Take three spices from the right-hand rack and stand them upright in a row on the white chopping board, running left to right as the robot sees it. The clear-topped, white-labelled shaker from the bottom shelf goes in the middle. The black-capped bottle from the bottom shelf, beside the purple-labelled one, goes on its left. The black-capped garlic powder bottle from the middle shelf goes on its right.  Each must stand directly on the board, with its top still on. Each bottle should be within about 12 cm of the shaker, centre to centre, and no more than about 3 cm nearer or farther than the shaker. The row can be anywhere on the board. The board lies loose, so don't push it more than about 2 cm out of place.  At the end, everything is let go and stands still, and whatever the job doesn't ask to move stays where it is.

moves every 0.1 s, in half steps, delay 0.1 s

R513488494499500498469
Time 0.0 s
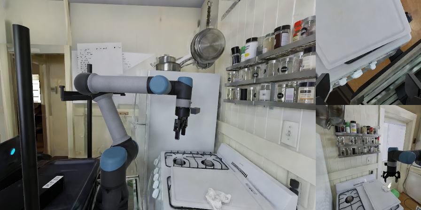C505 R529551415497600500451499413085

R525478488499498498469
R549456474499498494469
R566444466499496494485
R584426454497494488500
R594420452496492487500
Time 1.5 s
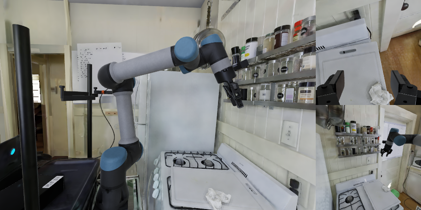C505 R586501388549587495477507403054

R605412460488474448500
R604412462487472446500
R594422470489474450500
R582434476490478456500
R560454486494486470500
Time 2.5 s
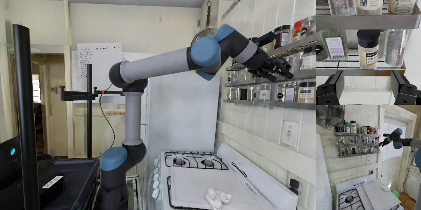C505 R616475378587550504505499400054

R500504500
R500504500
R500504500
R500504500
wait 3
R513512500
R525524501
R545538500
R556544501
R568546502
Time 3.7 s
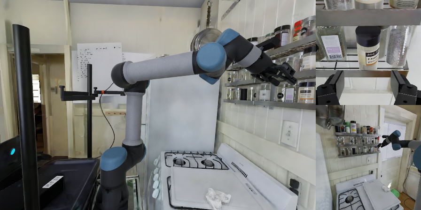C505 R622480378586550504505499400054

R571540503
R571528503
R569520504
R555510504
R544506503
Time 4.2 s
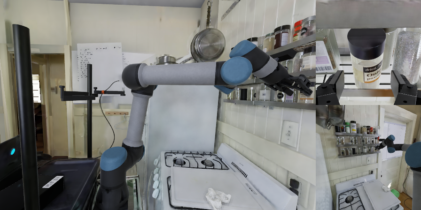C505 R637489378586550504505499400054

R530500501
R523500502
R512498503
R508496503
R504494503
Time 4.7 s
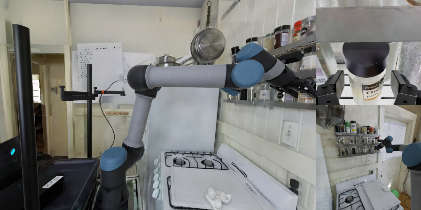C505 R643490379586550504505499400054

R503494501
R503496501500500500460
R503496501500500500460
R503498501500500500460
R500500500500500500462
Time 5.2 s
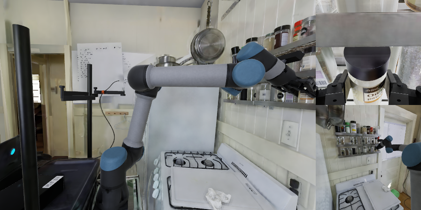C505 R643489379586550504505499400038

R500500500500500500462
R500500500500500500462
R500494500499500494490
R498488501500500487490
R496488500502500477490
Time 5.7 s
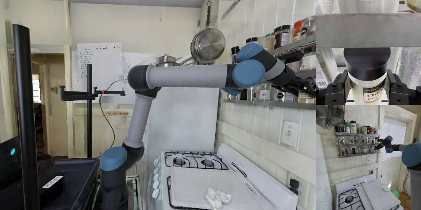C505 R643489379588547504505499400038

R491490500502500472490
R488492499501500470490
R488492499501500470490
R488494497501500470490
R486496498501500470490
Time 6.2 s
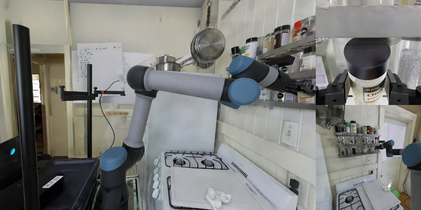C505 R642487379596526504505499400038

R488500497501500470490
R488502499502500472490
R490504498502500472490
R490504498503500474490
R492504497501500475490
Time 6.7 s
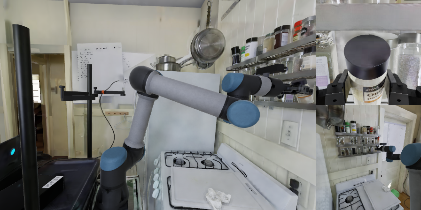C505 R639486379600505505505499400038

R492502497502500477490
R489494496501500479490
R485488496501500484490
R474480497500500491490
R464476495
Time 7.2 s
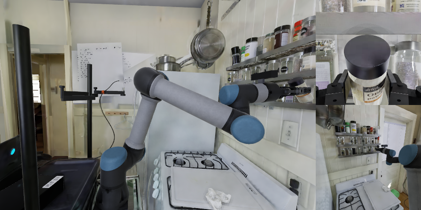C505 R637484379599489505504499400038

R442478495500500504490
R427486496500500509490
R410512508499500521490
R402532519498498528490
R412572548498498532490
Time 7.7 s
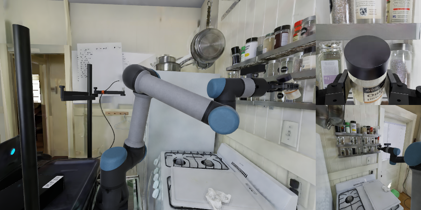C505 R620484379600499505505500400038

R428600566496498533490
R450626580497498535490
R458628578496498533490
R468632580499498530490
R470634579498498528490
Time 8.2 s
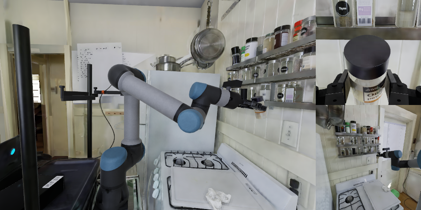C505 R609508394597523506506499400038

R474636579498498528490
R477638576498498528490
R481640574499498525490
R481642571500498522490
R484644568499498521490
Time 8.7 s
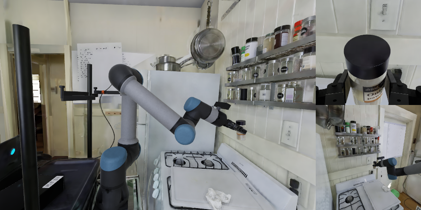C505 R603543413589544507508500400038

R486646567498498519490
R488648562498498514490
R489648559499500512490
R491646549501500506490
R492642542
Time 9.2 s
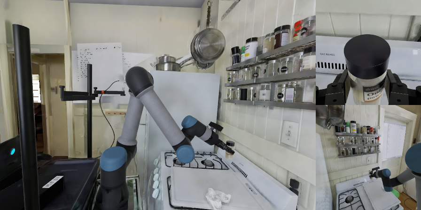C505 R601576427584554507509500400038

R494622529
R494600521
R496570511
R496554506
R497534504
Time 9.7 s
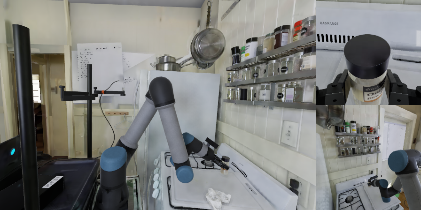C505 R600596431584554508509500400038

R499524503
R498514501
R498512501
R498510501
R500510500
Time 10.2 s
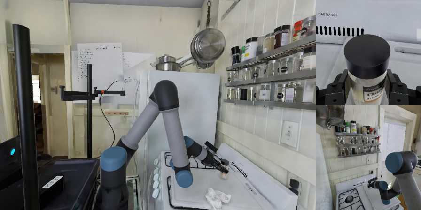C505 R600601432584554508509500400038

R500506500
hold
hold
hold
R500500500501500502520
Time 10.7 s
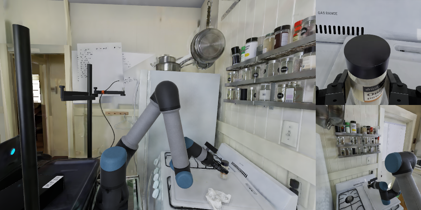C505 R600602432584554508509500400038

R500500500501500502520
R498500501498500501520
R499500498500500500514
R499498498
hold
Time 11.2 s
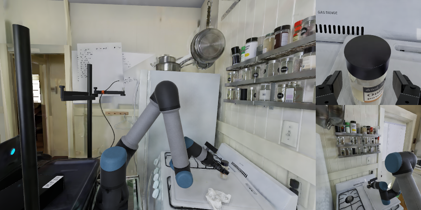C505 R600602432584554508509500400058

hold
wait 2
R484486499
R468474498
R449440496
R443414492
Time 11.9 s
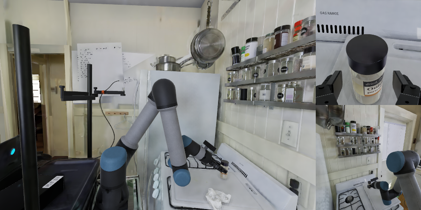C505 R595598431583555508509500400058

R455376491
R473358491499502498500
R497344490
R513344489
R528346489500502496500
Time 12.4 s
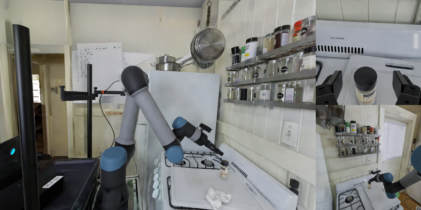C505 R589570430584554507508500400058

R533346490
R539348490
R544346490499502498500
R548348490
R549350492500502496500
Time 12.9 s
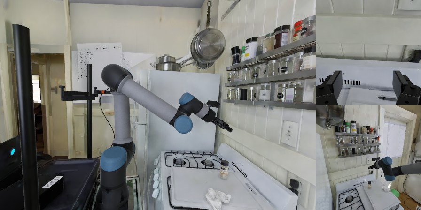C505 R597536428585553506507500400058

R552352492
R552352492
R556352491499502498500
R556354492
R553368494
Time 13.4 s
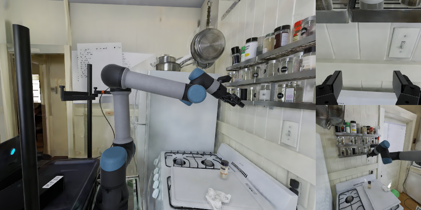C505 R609502426586551505506499400058

R547382497501502497500
R535416499
R529438499
R513472500
R507488501
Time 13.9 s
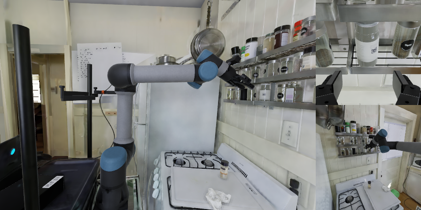C505 R618480425586550504505499400058

hold
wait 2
R518510500
R532522502
R557534503
R570538506
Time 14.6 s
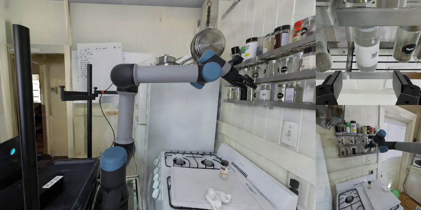C505 R622482425586550504505499400058

R580534505
R579528506
R566516503
R553512503
R534506501
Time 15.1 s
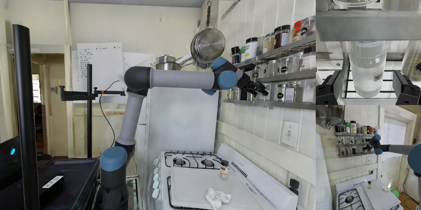C505 R639489426586550504505499400058

R528506502
R513502500
R507500501
hold
hold
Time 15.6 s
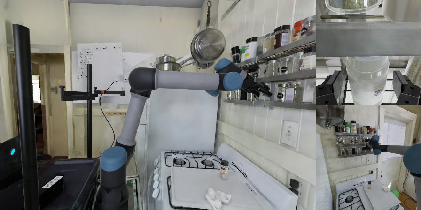C505 R642490427586550504505499400058

R502498499500500500460
R502498499500500500460
R502500499500500500460
R502502499500500500460
R502502499500500500460
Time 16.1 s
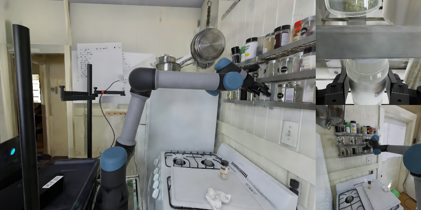C505 R642489427586550504505499400040

R500502500500500500460
R498500501499500494460
R497498499499500485490
R493496499500500478490
R491494500502498472490
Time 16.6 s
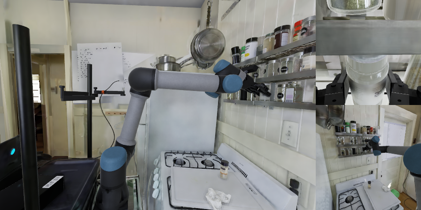C505 R642489427589545504505499400040

R488494499501498470490
R488494499501500470490
R487494500501500470490
R488496499503500470490
R488498499503500470490
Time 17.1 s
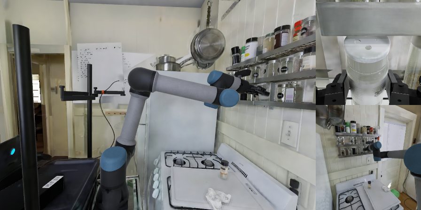C505 R640488427597523505505499400040

R490500498501500470490
R490502498502500472490
R491504500502500472490
R493502499501500475490
R493500499500500478490
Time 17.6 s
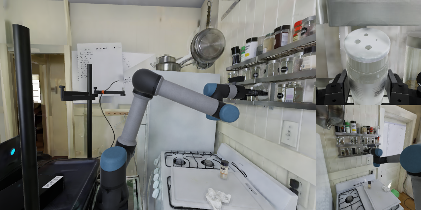C505 R638488427600498505505499400040

R488490499502500481490
R481480498501500484490
R470472499502500490490
R463470498
R443474497501500502490
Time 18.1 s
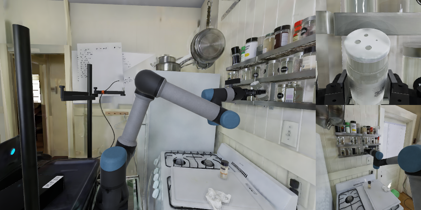C505 R634485426599487505505499400040

R428482495498500505490
R409506491497500517490
R401526488498500528490
R410578484498498537490
R428616480497498539490
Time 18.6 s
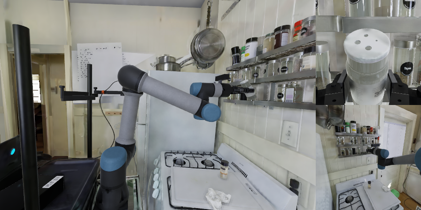C505 R617486425600500505505499400040

R450648475497496539490
R460650477498498537490
R472654478499498534490
R474654479498498532490
R481656478499498530490
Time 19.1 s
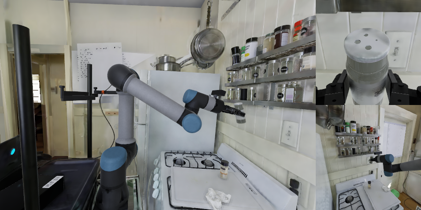C505 R606523419594532507507500400040

R484658481498498528490
R489660481498498523490
R489658483497498521490
R492660484500498518490
R493658486499498516490
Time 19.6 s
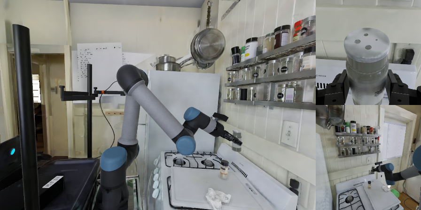C505 R604556415587548507509500400040

R496656487500500509490
R497652488
R496630493
R496608493
R498572496
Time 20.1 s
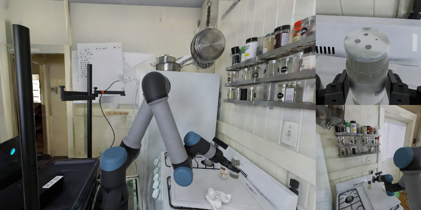C505 R603590413584553507509500400040

R498556496
R497534499
R498526501
R500516500
R500512500
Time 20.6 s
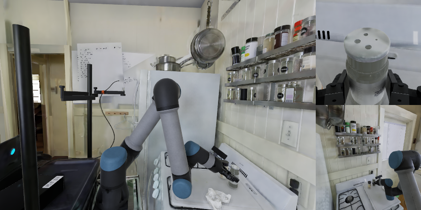C505 R603601413584553507509500400040

R500508500
R500508500
R500508500
R500506500
R498506501
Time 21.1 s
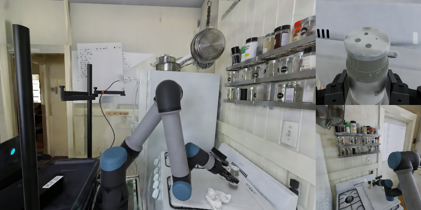C505 R603602413585552507509500400040

R498508501
R498508501
R498506501
R497506499
R497508499
R498506501501500502518
R498504501499500503518
R498504501499500503518
R498504501501500502513
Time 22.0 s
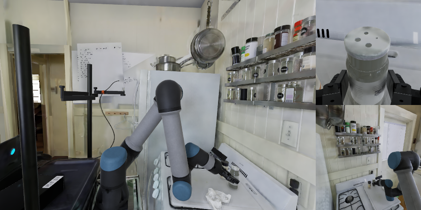C505 R603602412585553507509500400051

hold
hold
hold
hold
R484488499
R470476497
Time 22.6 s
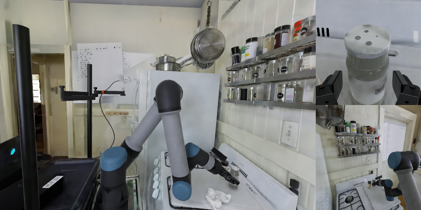C505 R602602413584553508509500400058

R452444492
R446420489
R455384480
R468366476
R488352470499500498492
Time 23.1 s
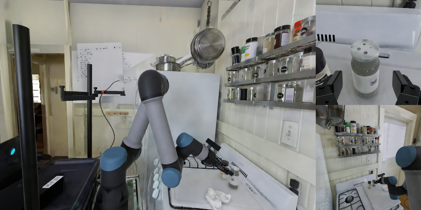C505 R592583409584554508509500400058

R498352468499500498492
R512350465499502498493
R516350463
R520352464
R524354462498500496500
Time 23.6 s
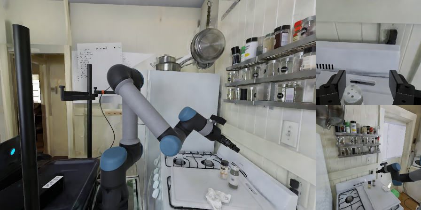C505 R593550402584554507508500400050

R528352462
R529352464
R529354464501502497500
R531354463
R533354462
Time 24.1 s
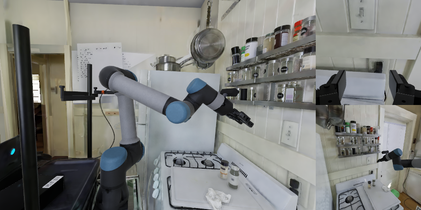C505 R600518393585552506507500400050

R535354463
R535356463498502496500
R538358464
R538358464
R541360465
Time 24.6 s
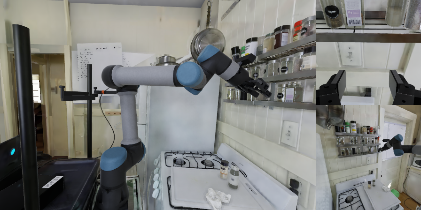C505 R608488386586551505506499400050

R541360466
R542360468
R539374474
R537388480499502498500
R528420489
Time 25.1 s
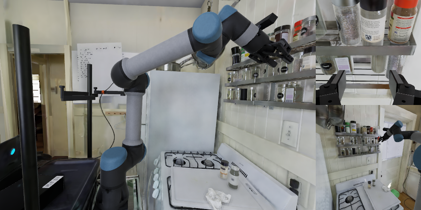C505 R617455379586551505506499400050

R522440494
R511472499
R504486500
R500500500
hold
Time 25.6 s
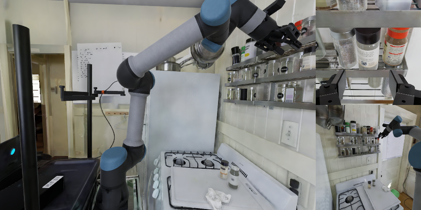C505 R620448378586551504505499400050

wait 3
R513508500
R528520502
R550536502
R563542502
R574538502
R575528503
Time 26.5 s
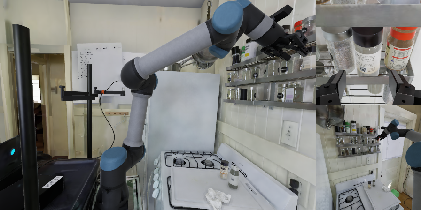C505 R631455378586550504505499400050

R562518503
R548514503
R532508502
R528506502
R516502501
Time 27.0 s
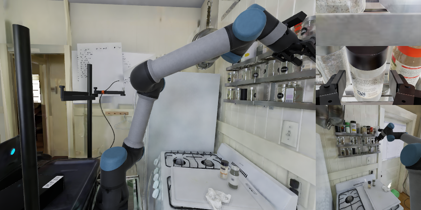C505 R641457379586551504505499400050

R509502500
hold
hold
R503502501500500500460
R503502501500500500460
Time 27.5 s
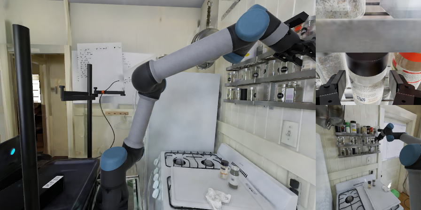C505 R642457379586550504505499400050

R503500501500500500460
R502500499500500500462
R500500500500500500462
R500500500500500500462
hold
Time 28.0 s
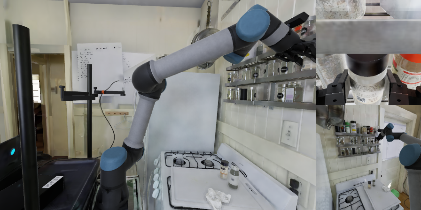C505 R643457379586550504505499400038

R500496500500500491490
R500494500501500484490
R496492500501500475490
R491492500502500472490
R488492499500500469490
R487492500500500469490
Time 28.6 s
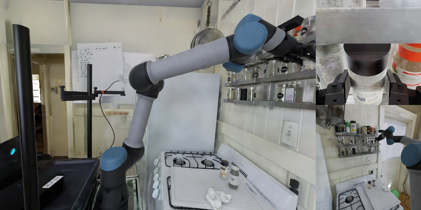C505 R642457379593536504505499400038

R487494500500500469490
R485494501503500470490
R486496498503500470490
R486496498503500470490
R488498499501500470490
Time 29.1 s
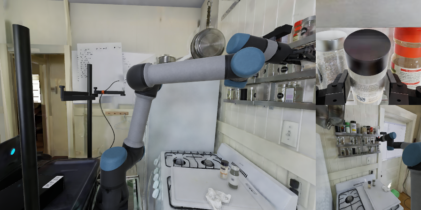C505 R640456379599513504504499400038

R490500498501500470490
R490498498501500475490
R490496498502500477490
R483484497501500484490
R479476497501500488490
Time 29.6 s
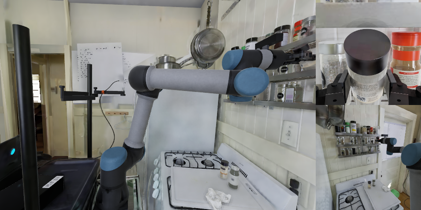C505 R637455379600491504504499400038

R462472494
R446474495
R421484494498500510490
R407492496498498519490
R406546504498498528490
